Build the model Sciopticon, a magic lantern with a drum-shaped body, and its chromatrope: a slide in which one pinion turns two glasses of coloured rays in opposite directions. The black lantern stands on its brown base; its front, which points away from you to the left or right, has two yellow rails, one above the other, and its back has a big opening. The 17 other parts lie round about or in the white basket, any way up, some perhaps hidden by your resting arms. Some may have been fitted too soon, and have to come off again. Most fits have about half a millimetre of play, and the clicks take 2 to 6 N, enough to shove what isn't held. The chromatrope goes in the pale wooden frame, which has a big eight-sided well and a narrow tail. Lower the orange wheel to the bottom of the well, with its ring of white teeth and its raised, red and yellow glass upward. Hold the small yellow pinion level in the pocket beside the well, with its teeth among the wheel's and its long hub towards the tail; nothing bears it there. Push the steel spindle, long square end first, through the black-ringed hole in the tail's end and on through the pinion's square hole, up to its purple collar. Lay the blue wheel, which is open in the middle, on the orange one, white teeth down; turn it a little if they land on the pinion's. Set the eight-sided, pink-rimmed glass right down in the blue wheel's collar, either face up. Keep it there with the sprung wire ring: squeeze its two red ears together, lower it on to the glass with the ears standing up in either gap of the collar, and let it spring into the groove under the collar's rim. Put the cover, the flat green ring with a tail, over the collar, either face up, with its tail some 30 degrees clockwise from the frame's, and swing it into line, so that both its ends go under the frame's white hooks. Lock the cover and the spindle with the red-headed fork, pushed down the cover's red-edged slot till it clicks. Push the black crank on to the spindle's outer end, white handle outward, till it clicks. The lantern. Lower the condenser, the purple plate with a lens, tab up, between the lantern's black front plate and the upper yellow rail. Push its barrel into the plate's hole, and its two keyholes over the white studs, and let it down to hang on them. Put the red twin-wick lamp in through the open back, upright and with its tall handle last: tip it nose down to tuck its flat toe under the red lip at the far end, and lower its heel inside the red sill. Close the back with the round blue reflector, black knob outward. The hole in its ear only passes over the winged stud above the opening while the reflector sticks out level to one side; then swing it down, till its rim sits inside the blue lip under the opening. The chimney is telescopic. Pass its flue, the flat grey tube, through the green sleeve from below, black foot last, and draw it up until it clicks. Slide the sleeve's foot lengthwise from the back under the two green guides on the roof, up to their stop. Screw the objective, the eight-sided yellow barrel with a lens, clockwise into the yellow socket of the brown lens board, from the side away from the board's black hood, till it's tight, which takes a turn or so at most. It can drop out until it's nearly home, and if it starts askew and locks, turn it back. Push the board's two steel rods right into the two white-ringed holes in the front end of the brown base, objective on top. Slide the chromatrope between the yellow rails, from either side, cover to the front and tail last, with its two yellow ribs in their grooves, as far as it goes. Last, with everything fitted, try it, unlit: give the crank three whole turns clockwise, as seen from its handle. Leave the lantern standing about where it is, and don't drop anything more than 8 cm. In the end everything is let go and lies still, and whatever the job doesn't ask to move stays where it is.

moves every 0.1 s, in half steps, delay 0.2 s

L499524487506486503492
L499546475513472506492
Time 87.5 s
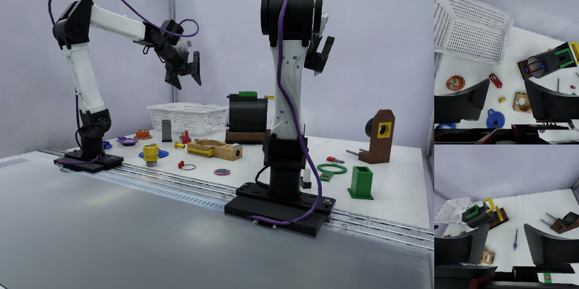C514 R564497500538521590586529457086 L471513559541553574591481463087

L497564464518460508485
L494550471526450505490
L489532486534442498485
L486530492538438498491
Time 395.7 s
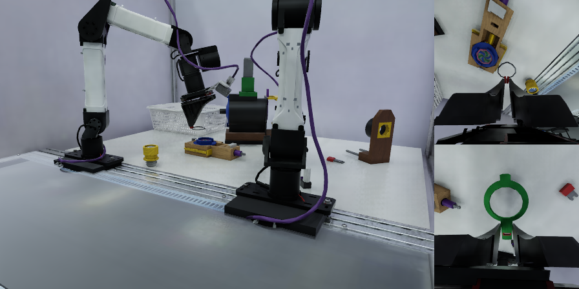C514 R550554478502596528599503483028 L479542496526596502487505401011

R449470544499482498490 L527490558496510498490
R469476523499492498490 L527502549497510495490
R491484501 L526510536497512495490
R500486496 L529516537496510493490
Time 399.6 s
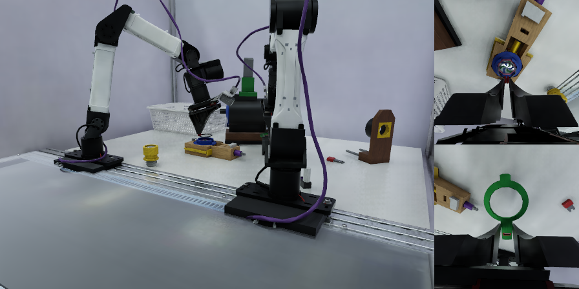C514 R542550486500596527600502493028 L484551513531595500481506402011

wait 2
L498504501498500501490
L498508501
L498512501498500504490
L498516501
L498518501497500506490
L497522502497500506490
L497526502495500508490
L495532499494500510490
L493534500493500511490
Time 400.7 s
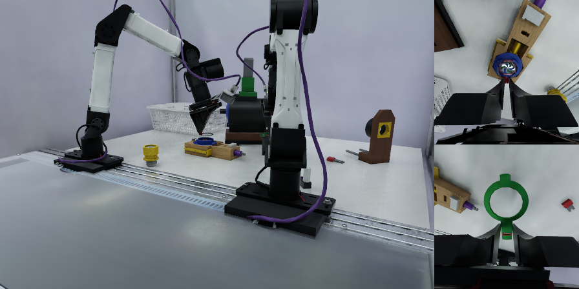C514 R542550486500596527600502493028 L485551513532595500481507402011

L494534501493500511490
L494532501493498511490
L493532500491498512490
L490530499491498512490
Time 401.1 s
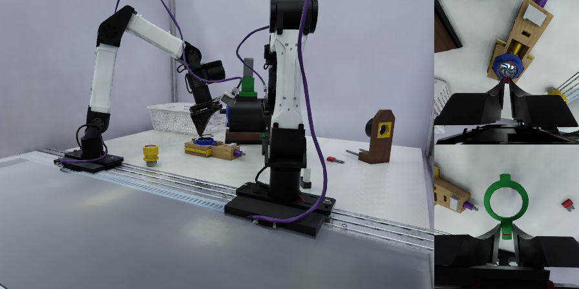C514 R542550486500596527600502493028 L486552513530595500481506402011

L487526498493500511490
L485524498493500511490
L485524498492500510490
L485522498492498510490
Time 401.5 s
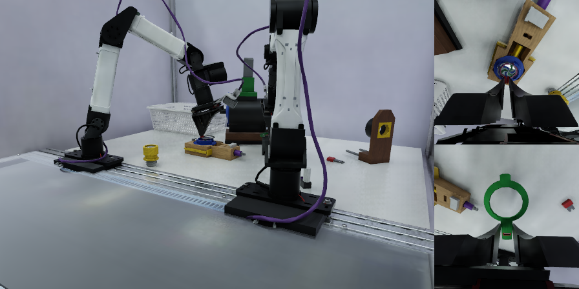C514 R542550486500596527600502493028 L486553513529596499481505402011

L486522496493500509490
L491514496497500506490
L490514494497500506490
L490512494497500506490
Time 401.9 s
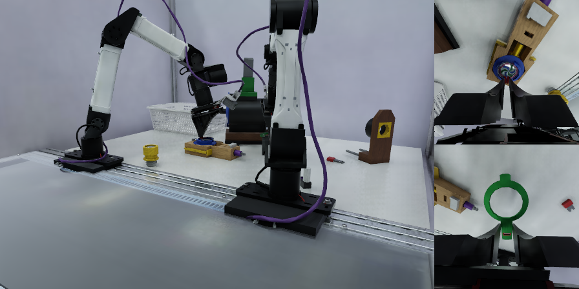C514 R542550486500596527600502493028 L486554514528596498481503402011

L491512496
L491512496
L491512496
L490512494
